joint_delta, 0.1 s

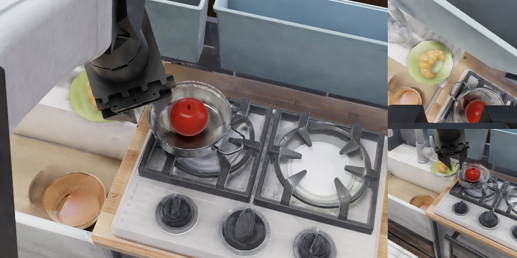R joints 6 94 65 -36 -2 -26, 350 24 72, 42 8 -90, 51 -85 16, 23. Camera 5 -132 595, 54 15 -83, 28 -96 0

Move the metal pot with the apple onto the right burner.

R499512468555503496499
